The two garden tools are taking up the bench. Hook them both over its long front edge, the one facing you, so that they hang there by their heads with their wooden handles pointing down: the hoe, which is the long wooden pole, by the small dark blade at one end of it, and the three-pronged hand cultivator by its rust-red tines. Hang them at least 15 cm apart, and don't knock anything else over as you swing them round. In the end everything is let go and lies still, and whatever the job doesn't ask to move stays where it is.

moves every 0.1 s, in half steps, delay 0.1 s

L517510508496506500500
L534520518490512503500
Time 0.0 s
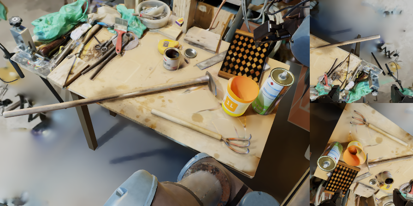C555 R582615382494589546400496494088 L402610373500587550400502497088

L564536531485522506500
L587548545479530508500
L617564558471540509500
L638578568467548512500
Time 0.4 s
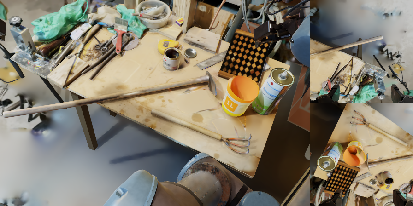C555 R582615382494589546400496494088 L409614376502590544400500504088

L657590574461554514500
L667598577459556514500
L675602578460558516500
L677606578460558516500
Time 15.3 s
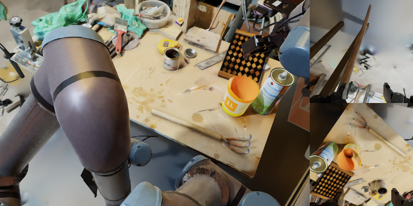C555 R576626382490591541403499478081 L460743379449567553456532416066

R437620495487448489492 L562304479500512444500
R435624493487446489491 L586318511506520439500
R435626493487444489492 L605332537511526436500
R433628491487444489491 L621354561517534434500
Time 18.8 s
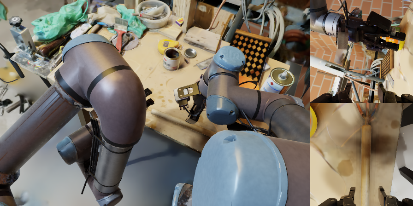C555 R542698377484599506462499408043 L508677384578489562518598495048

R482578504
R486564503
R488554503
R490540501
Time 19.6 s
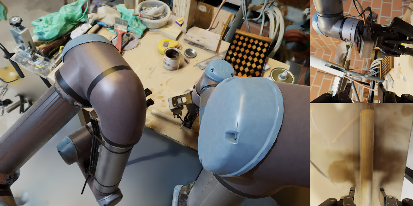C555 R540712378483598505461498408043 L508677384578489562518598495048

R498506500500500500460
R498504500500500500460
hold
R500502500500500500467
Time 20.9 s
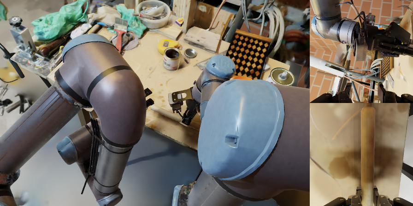C555 R538708379480598503456494410022 L508677384578489562518598495048

R454432581474566539490
R451432590471574545490
R452428596467578548490
R452424598465578550490
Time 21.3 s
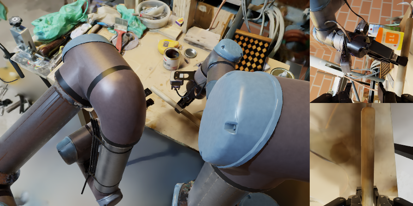C555 R533700388465594501437477426022 L508677384578489562518598495048

R454420599463578550490
R456420599463574548490
R460422595463570546490
R463426588464564544490
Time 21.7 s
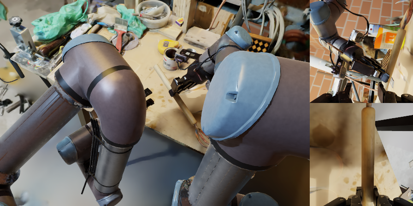C555 R527692400447585501424454454022 L508677384578489562518598495048

R468432580466558540490
R472438573470552537490
R477446565473546533490
R480452558477540529490
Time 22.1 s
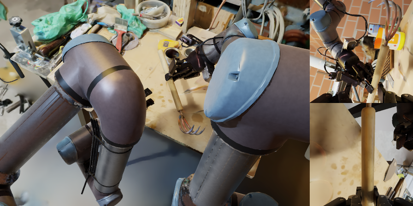C555 R523685408435576504425438478022 L508677384578489562518598495048

R485460548480532524490
R488466539484526520490
R493474529489518513490
R496482519493510509490
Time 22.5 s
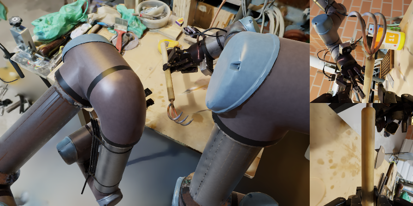C555 R520679415427568508431427497022 L508677384578489562518598495048

R499488512496506504490
R501492506
R502494504
R502496504
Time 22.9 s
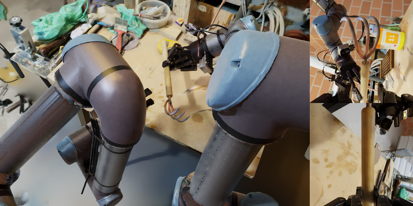C555 R520678417426567509433426501022 L508677384578489562518598495048

R502496504
R502498502
hold
hold
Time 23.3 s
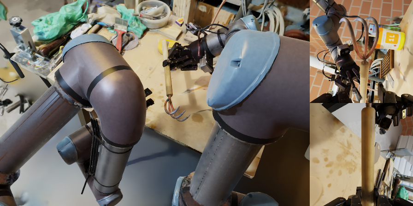C555 R520677417426566510433425502022 L508677384578489562518598495048

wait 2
L513498509
L526496515
L541492528
L552488537
L559488540
L559488542
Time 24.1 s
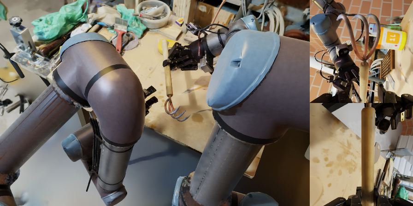C555 R520677417426566510433425502022 L513676386578489562518598495048

L555488540
L548490537
L540490534
L535492528
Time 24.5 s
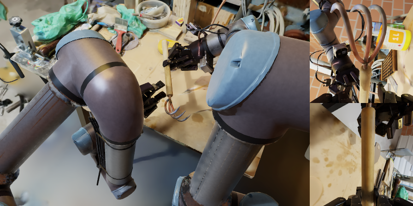C555 R520677417426566510433425502022 L519675391578489562518598495048

L527492523
L522494520
L516496514
L511496511
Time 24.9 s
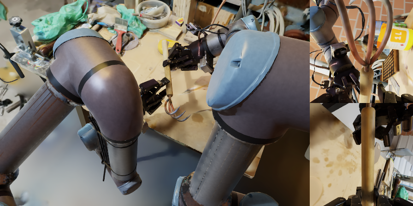C555 R520677417426566510433425502022 L523675394578489562518598495048

L509496507500500500460
L505496506500500500460
L502498504500500500460
hold
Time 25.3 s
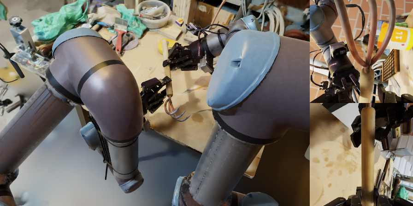C555 R520677417426566510433425502022 L524674395578489562518598495044

L500498502500500498460
L500498500500500498475
L500498500500498498478
L500498500500498500478
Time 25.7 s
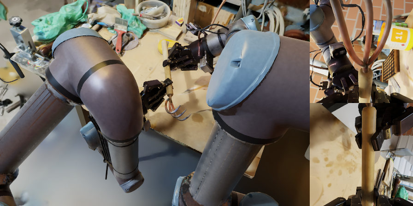C555 R520677417426566510433425502023 L524674395578489562518598494022

L500498500502498500478
hold
hold
hold
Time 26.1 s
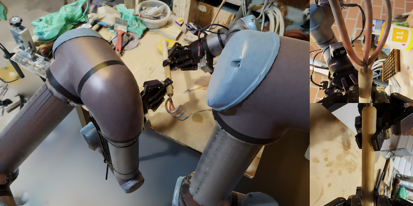C555 R520677417426566510433425501022 L525674395578489562518598495022

hold
R500500500500500500533
R500500500500500500533
R500500500500500500533
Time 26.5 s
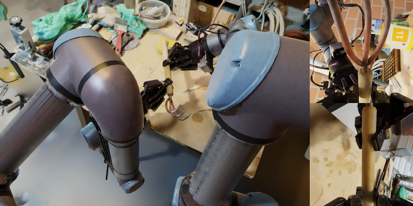C555 R520677417426566510433425501022 L525674395577488562518598495022

R500500500500500500533
R500500500500500500529
R500500500500500500513
hold
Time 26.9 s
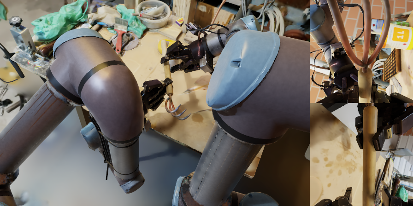C555 R520677417426566510433425501056 L524674395577488562519598496022

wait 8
R512490499
R524480497
R544460495
R560444494
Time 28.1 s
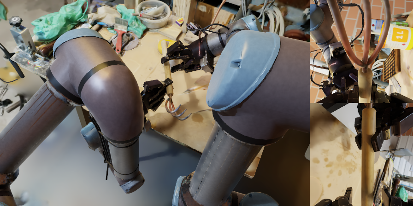C555 R521676417426566510434425502055 L525674395577488562518598495022

R573426490 L495490494494502497490
R581412489 L491482489485504496490
R581408489 L483464476475510493490
R579406490 L478450464465514490490
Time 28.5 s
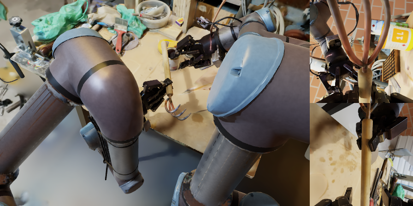C555 R529669416426566510434425502055 L524674395578489562519598493022

R571414490 L470432445452520485490
R565422491 L464418427442524482490
R553434492 L460408408431530479490
R546446493 L458402392425534476490
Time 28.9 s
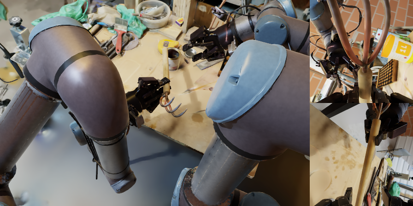C555 R537659415426566510434425502055 L522668390581495558522595477022

R532462497 L459406382419536476490
R520476498 L463410375415538475490
R512486499 L469422377411536477490
R506492499 L475434378407534480490
